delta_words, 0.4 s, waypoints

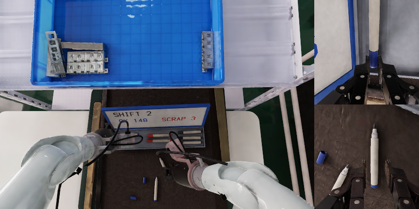R 5 798 -70, -37 93 1, 84 34 42, 23. L -204 796 55, 5 98 21, 3 20 -98, 10. Camera 871, -4 97 22, 100 5 0

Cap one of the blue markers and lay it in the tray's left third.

R right 0 tipaway 0 open 1 L right 0 tipaway 0 open 13
